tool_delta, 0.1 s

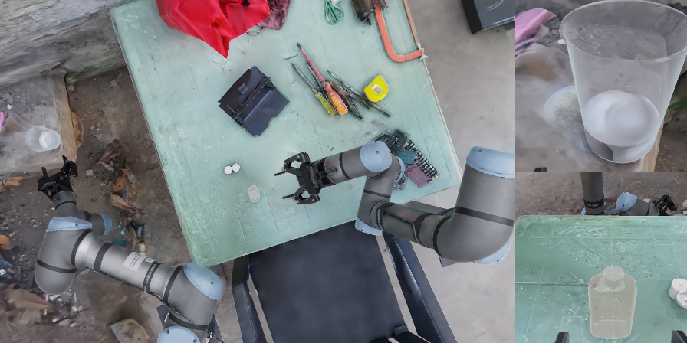R 31 1572 -61, -77 58 -26, -32 0 95, 64. L -807 2061 6, -41 53 74, 88 0 48, 86. Camera 1694, -2 100 -1, 100 2 0

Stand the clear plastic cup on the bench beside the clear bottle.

R500500500500500500499 L501507522500500500502
